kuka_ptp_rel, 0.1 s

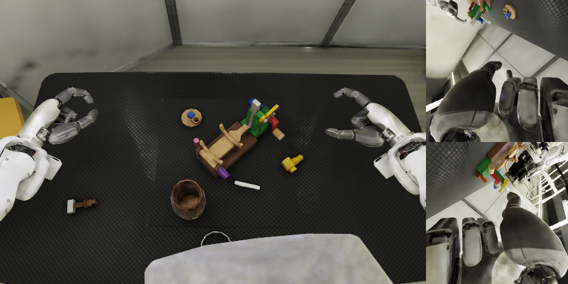R joints 35 -56 51 80 -77 3 8, 547 -248 146, 29 82 -49, -95 32 -2, 93, tips -56 -45 201, -53 -153 200, -18 -77 99, 1 -78 93, 19 -85 82. L joints 54 -71 17 81 -53 -14 16, 545 341 189, 46 -76 -46, 86 50 3, 22, tips -45 82 195, -44 111 195, -21 74 101, -1 77 95, 18 83 84. Camera 176 52 786, 42 0 -91, 1 -100 0

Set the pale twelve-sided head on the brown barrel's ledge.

R: GRIP(95.0)
L: PTP_REL {A1 0.43, A2 0.47, A3 -0.16, A4 -0.22, A5 -0.92, A6 0.59, A7 0.01}
L: GRIP(24.3)
